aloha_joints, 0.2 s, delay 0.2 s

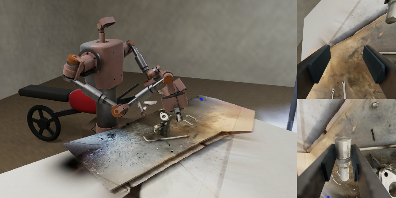R joints 153 -90 -107 -66 22 111 91, 604 -185 183, 25 14 -96, -91 -31 -28, 23. L joints -128 -104 153 -89 5 85 -9, 595 -34 227, 68 -27 -68, -68 -57 -45, 50. Camera 941 -1679 865, -32 88 -34, 94 34 0
[-2.228, -1.819, 2.679, -1.557, 0.095, 1.481, -0.150, 0.64, 2.679, -1.567, -1.866, -1.153, 0.390, 1.935, 1.595, 0.29]

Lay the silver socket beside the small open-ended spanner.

[-2.228, -1.819, 2.679, -1.557, 0.095, 1.481, -0.150, 0.65, 2.698, -1.616, -1.898, -1.076, 0.413, 1.801, 1.494, 0.00]
